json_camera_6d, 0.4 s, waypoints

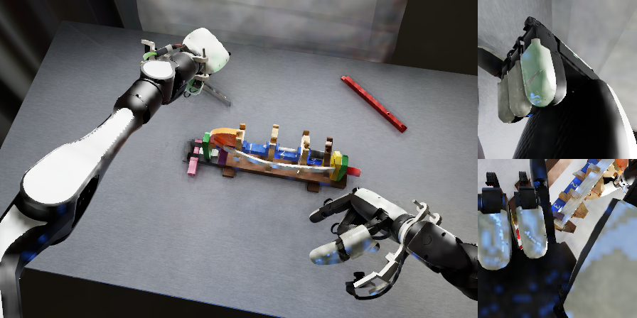R 139 135 662, -98 0 20, -18 40 -90, 89, tips 35 133 69, 38 18 82, 24 77 -1, 40 74 -13, 55 71 -26. L -93 -180 887, 1 41 91, 54 -77 34, 3, tips 22 -85 79, 23 -59 83, 15 -74 14, 32 -73 3, 49 -72 -7. Camera 750, 0 -40 -92
{"right": {"position": [0.139, 0.135, 0.662], "rotation": [0.078, 0.918, 0.390, -0.179, 0.398, -0.900], "gripper": 0.089, "thumb": [0.035, 0.133, 0.069], "index": [0.038, 0.018, 0.082], "middle": [0.024, 0.077, -0.001], "ring": [0.040, 0.074, -0.013], "little": [0.055, 0.071, -0.026]}, "left": {"position": [-0.093, -0.180, 0.887], "rotation": [-0.839, -0.492, 0.234, 0.545, -0.768, 0.336], "gripper": 0.003, "thumb": [0.022, -0.085, 0.079], "index": [0.023, -0.059, 0.083], "middle": [0.015, -0.074, 0.014], "ring": [0.032, -0.073, 0.003], "little": [0.049, -0.072, -0.007]}}

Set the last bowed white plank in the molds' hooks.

{"right": {"position": [0.139, 0.135, 0.662], "rotation": [0.078, 0.918, 0.390, -0.179, 0.398, -0.900], "gripper": 0.094, "thumb": [0.035, 0.133, 0.069], "index": [0.038, 0.019, 0.082], "middle": [0.024, 0.077, -0.001], "ring": [0.040, 0.074, -0.013], "little": [0.055, 0.071, -0.026]}, "left": {"position": [-0.092, -0.191, 0.862], "rotation": [-0.840, -0.490, 0.233, 0.542, -0.771, 0.334], "gripper": 0.000, "thumb": [0.022, -0.085, 0.079], "index": [0.023, -0.059, 0.083], "middle": [0.015, -0.074, 0.013], "ring": [0.032, -0.073, 0.003], "little": [0.049, -0.072, -0.007]}}
